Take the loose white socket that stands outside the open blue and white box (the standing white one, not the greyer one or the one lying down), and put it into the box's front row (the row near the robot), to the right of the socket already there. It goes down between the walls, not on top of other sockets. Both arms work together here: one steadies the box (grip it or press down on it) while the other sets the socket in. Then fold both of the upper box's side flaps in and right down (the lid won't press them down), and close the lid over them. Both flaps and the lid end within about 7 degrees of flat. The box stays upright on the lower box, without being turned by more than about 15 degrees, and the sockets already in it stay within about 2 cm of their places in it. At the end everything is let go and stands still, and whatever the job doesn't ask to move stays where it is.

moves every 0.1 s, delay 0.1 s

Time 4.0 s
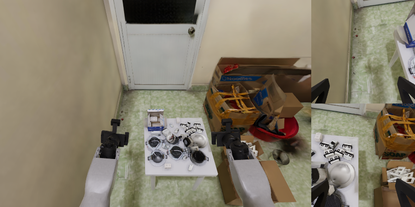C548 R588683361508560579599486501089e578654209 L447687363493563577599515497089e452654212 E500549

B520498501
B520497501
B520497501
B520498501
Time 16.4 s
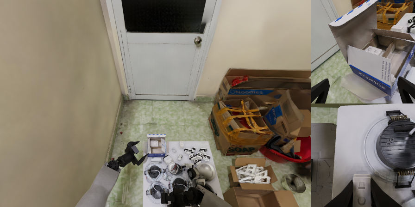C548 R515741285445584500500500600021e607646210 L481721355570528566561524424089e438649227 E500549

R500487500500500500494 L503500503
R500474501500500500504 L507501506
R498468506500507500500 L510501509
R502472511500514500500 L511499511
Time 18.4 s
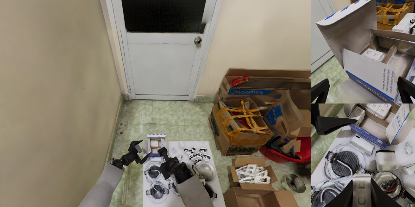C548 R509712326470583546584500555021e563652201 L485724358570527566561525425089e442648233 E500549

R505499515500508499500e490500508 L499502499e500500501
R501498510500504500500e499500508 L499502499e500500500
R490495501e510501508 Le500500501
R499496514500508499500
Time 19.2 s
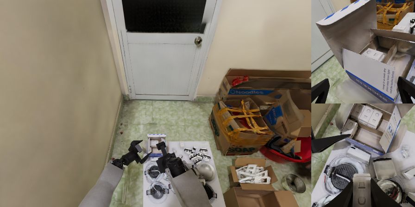C548 R508711333477584550591500542021e560652206 L485724359570527566561525424089e442648233 E500549

R500497510500505500500e498500509 Le500500501
R492496502e511501508 Le500500501
R503500501e514501506 Le500500501
R504498515500508499500
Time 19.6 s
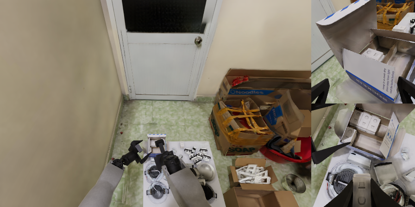C548 R506711335479584551593501538021e558652209 L485724359570527566561525424089e442648233 E500549

R502497516500508499500e489499511 Le501500501
R492494510500504501500e496499511 Le501500501
R488494502500498503500e509501508 Le500500501
R499496515500507500500
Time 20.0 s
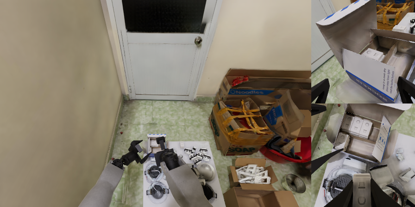C548 R506710339482584552595501531021e557652212 L485724359570527566561525425089e442648233 E500549

R507499516500508498500e492498511 Le500500501
R498496510500505500500e500499511 Le500500501
R481493516501506503500
R495498516501507500500e490497514 Le500500501
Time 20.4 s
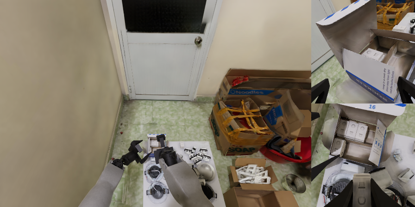C548 R507710342488584552597500523021e556652215 L485724359570527566561525425089e443648233 E500549

R496498510500503500500e500499512 Le500500501
R493494504e512501509 Le500500501
R498499516501507499500
R499500520501509499500
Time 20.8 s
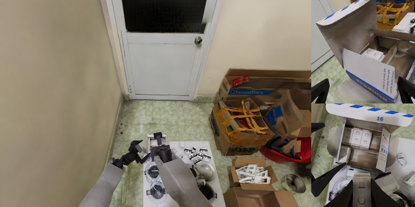C548 R504710346490584553598500518021e554651219 L485724359570527566561525425089e443648233 E500549

R491496514500505501500e495497516 Le501500501
R478497516501506503500e491495522
R490502515501506500500e497496519 Le500500501
R496507522500510499500
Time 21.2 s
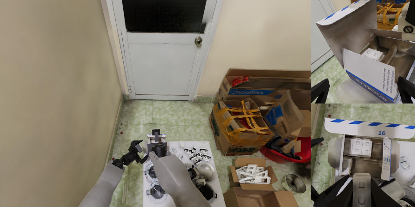C548 R501711351496584554600500508021e550650225 L485724359570527566561525425089e443648233 E500549

R493503517500507500500
R490515510500503500500
R489525506e508497519
R497525502e514499518
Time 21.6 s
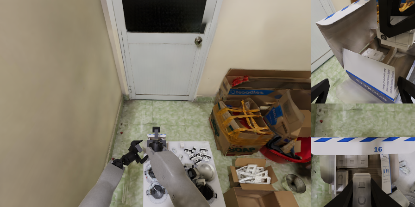C548 R498715357500584555600500500021e547648231 L485724359570527566561525425089e443648233 E500549

R516516504
R525510505
R524503502
R522495500e524504499
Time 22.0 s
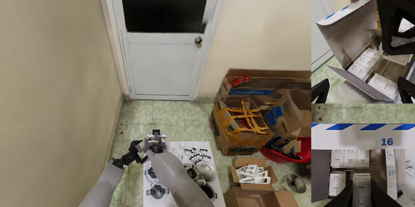C548 R501721357501584555600499501022e552648235 L485724359570527566561525425089e443648233 E500549

R523489500e527504498
R528491500
R520494501
R502498500
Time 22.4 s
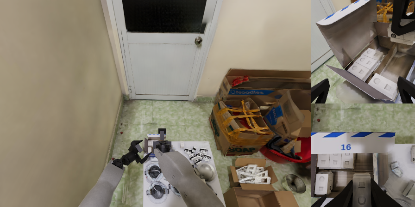C548 R509718358500583555600500501022e559649234 L485724359570527566561525425089e443648233 E500549

R488500498
R482499499
R482498499e496498506
R491497501e502498507
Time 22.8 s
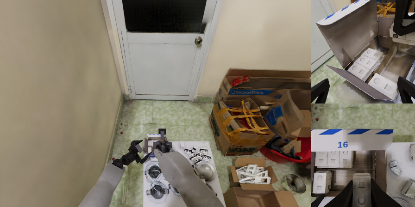C548 R507718356500584554600499500022e559649234 L485724359570527566561525425089e443648233 E500549

R497499504
R503504504
R503508502
R500507501
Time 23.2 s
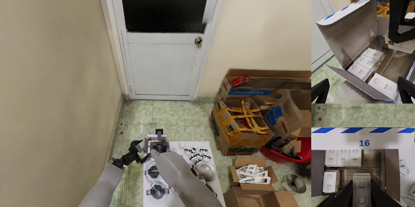C548 R504719356500584554600500500022e558649236 L485724359570527566561525425089e443648233 E500549

R499505502
R499501503
R499499503
R499498502
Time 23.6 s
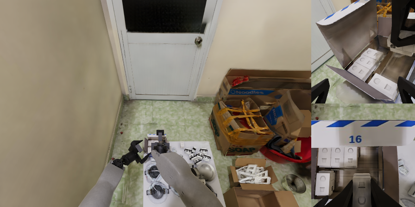C548 R506721357501584554600499500022e558649236 L485724359570527566561525425089e443648233 E500549

R499499502
hold
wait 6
R499503499
R499506498
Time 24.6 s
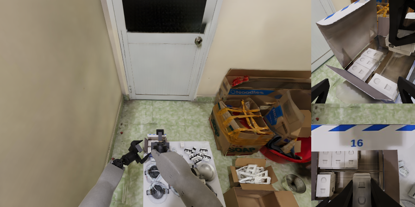C548 R505721357501584555600499500022e558648237 L485724359570527566561525425089e443648233 E500549

R499509498
R500511499
R500511500
R500511500
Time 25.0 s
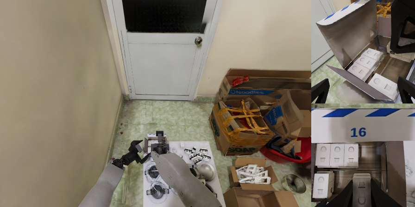C548 R505725357501584555600499500022e558648237 L485724359570527566561525425089e443648233 E500549

R500510500e504498507
R500510500e505498507
R502509501
R504509500
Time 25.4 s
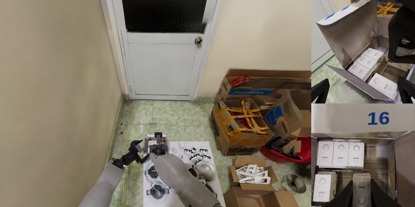C548 R503728357500583555600500500021e558648240 L485724359570527566561525425089e443648233 E500549

R503509499
R502508500
R501506500
R501504500
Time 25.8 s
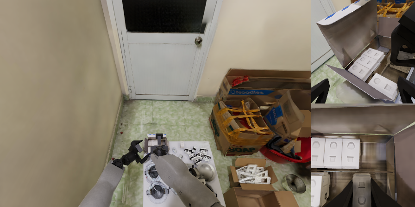C548 R505731357501584555600499500021e558647241 L485724359570527566561525425089e443648233 E500549

R502502500e505499503
R502502499e505500502
R502501499
R504502499
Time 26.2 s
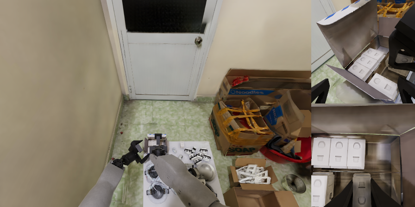C548 R503731357500584555600500501021e558647242 L485724359570527566561525425089e443648233 E500549

R503502499
R502501499
hold
hold
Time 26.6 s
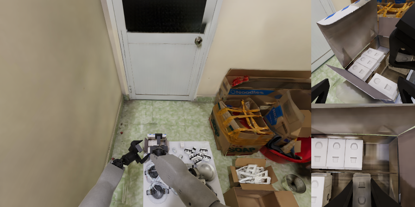C548 R504732357500583555600499500021e558647242 L485724359570527566561525425089e443648233 E500549

hold
R500500500500499500514
R500500500500499500508
R501500500500500500505
hold
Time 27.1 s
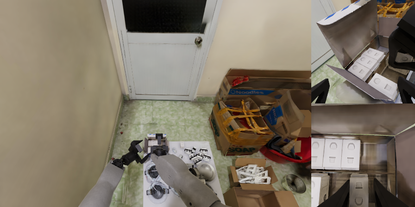C548 R505732357500583555600499500031e558647242 L485724359570527566561525425089e443648233 E500549

R498499500
hold
R499489500
R499478500
R499467500
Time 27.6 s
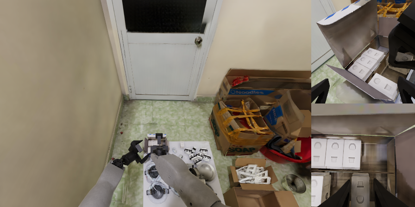C548 R504729357500584555600499501030e559647241 L485724359570527566561525425089e443648233 E500549

R502464500
R504476500
R509479500 L499493499
R514477498 L498486498
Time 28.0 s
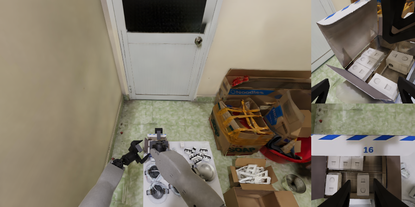C548 R503717357499583555600500501030e562648238 L485724359570528566561524425089e442648233 E500549

R528483499 L495485491
R537494500 L490485486502502499500
R540503498e520503490 L488487486
R541509497e520503489 L481487493498501504500
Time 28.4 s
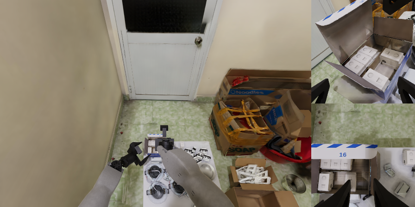C548 R513711358499583556600500501030e568649236 L484723354570530565560523424089e439649227 E500549

R537512496 L477486499493501509500
R518517497 L475482506492501511500
R504523499 L474482510493501511500
R486519500 L486483525498502506500
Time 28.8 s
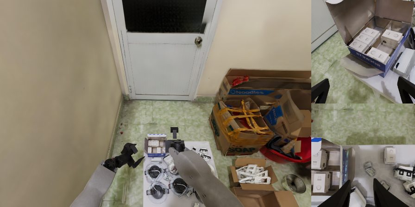C548 R526716357501584555600499500030e574650233 L474723351564548560558520421089e431648223 E500549

R468510501 L496484538
R472499504 L501484533503501498500
R474499505 L517483524503502497500
R479505504 L527486517503502498500
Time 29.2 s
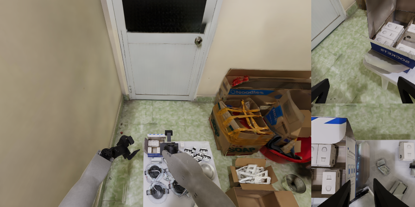C548 R516721356499584554600500501030e568650235 L468720362561553559557522421089e430646231 E500549

R482511504 L535490510502502498500
R482512503 L539487508503502498500
R487509500 L536491506503501498500
R491506497 L532493507503501498500
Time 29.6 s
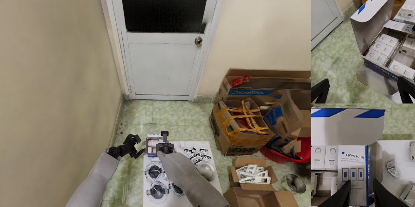C548 R512726357501584554600499500030e564649238 L478721363562553558557521420089e435647233 E500549

R497507495 L527499507503502498500
R499509494 L523503507503502498500
R500507495 L513501505503501498500
R500504496 L507498502502501498500
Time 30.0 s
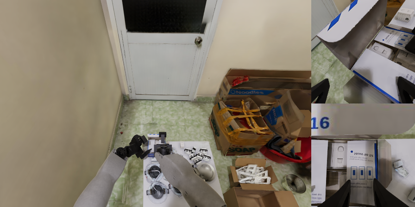C548 R509727357500584555600500500030e562649238 L486724364562553558557521420089e439647235 E500549

R499487500 L504497500502501498500
R498472501 L502499499502501498500
R497476502 L502498500
R498475504 L502496502
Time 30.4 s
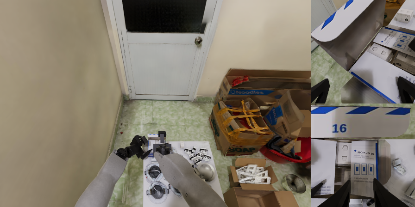C548 R508722356500583555600500501030e562649237 L487725364563551559557522420089e440647236 E500549

R500471502 L502496502
R499476502 L502495503
R496474506 L499485500
R495470509 L495474497
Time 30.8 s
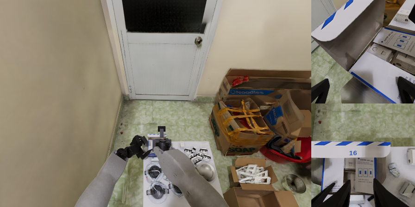C548 R507712357500583555600500501030e562649236 L487725364563551559557522420089e440647235 E500549

R493462514 L491471487
R490463515 L482477482
R489468513 L481486479
R494483507 L487491479
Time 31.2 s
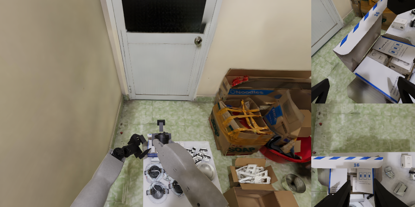C548 R506701361500584555600499501030e561648238 L484716360563550559557522421089e435648228 E500549

R498494503 L492492483
L494490488
L494490491
L495491493
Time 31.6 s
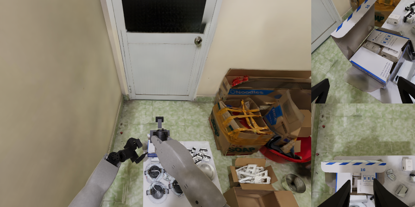C548 R504697362500583555600500501030e559648239 L480715354563551558556522420089e430648222 E500549

L496493494
L497493494
L497493494
L496492494
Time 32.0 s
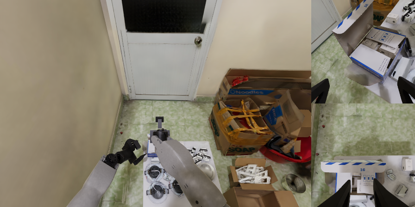C548 R504697362500583555600500501030e559648239 L478714351563551559556522420089e428647219 E500549

L498493496
Re505499503 L500494498
Re505499503 L502495500
R502499502 L502494500
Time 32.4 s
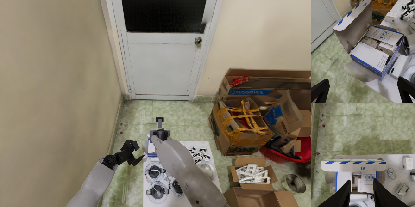C548 R504698362499584554600500501030e559648239 L477713350563551558556522420089e427647217 E500549

L501496500
L500498500
hold
hold
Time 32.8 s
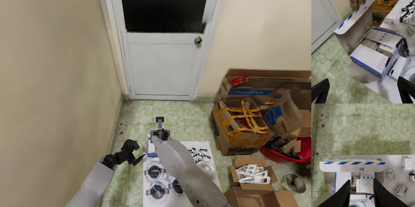C548 R505698362500584555600500501030e560648240 L477712350564550558556522420089e427647217 E500549

hold
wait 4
R497501514
R495503529
R494502538
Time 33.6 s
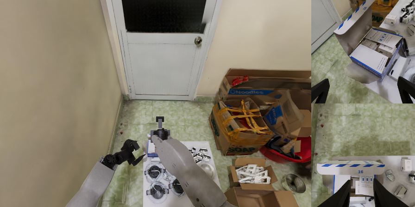C548 R505700365501584554600499501030e560647242 L477712350564550558556522420089e427647217 E500549

R492503537
R490510533
R495521516
R497527500
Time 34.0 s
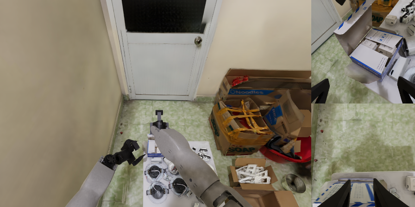C548 R504703378500583555600500500030e556642254 L477712350564550558556522420089e427647217 E500549

R498523479
R500518467
R498517462
R499521463e511512474
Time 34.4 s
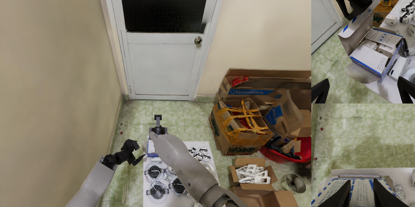C548 R502709372499583555600500501030e556643251 L477712350564550558556522420089e427647217 E500549

R502526468e510509479
R504528473
R502529480
R501529485
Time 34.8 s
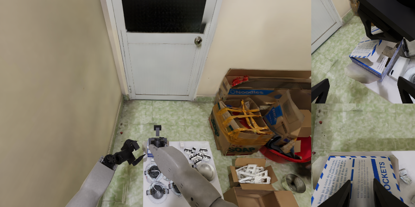C548 R502718361500583555600500501030e559647243 L477712350564550558556522420089e427647217 E500549

R500522488
R500514490
R499510492
R499509492
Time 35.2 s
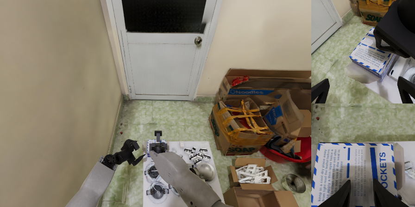C548 R503726358500584555600500500030e559647241 L477712350564550558556522420089e427647217 E500549

R499507494
R499504495
R499491496
R499478495
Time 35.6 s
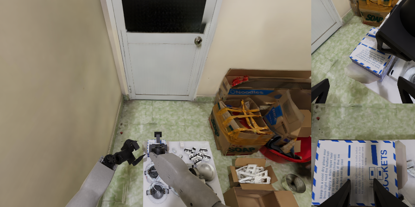C548 R503726357500583555600500500030e560648240 L477712350564550558556522420089e427647217 E500549

R501469491
R504467488
R511468480
R516469473
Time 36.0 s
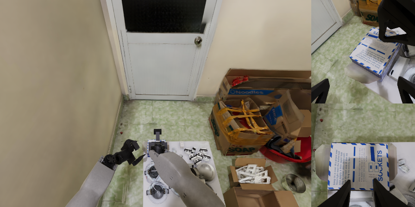C548 R502714354500583556600500501030e562649235 L477712350564550558556522420089e427647217 E500549

R517469469e508508461
R517469469e504507459
R509482479
R499495489
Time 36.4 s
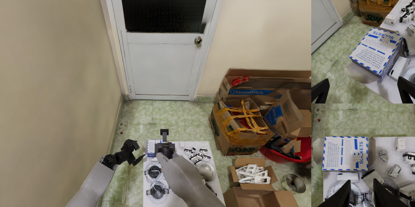C548 R511701345501583556600499500030e567652224 L477712350564550558556522420089e427647217 E500549

R498502496
hold
hold
hold
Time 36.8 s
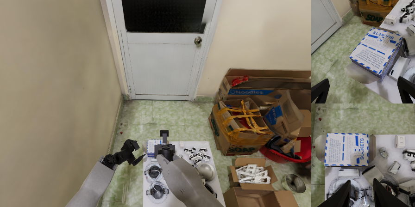C548 R510701343501583555600499500030e567652221 L477712350564550558556522420089e427647217 E500549

hold
hold
hold
hold
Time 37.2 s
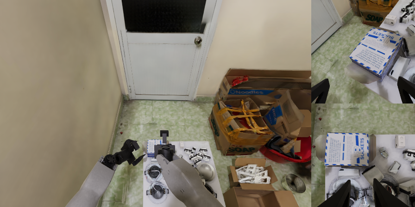C548 R510701343501583555600499501030e567652221 L477712350564550558556522420089e427647217 E500549

hold
hold
hold
hold
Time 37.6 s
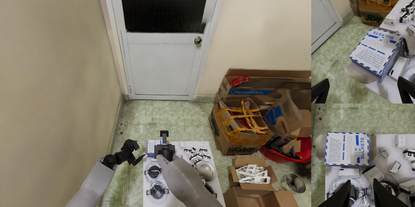C548 R510701343500583555600499501030e567652221 L477712350564550558556522420089e427647217 E500549

hold
hold
hold
hold
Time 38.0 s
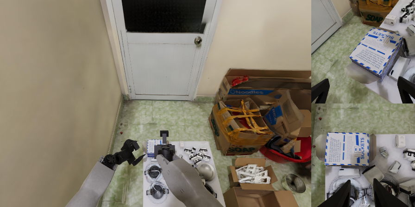C548 R510701343500583555600499501030e567652221 L477712350564550558556522420089e427647217 E500549

done
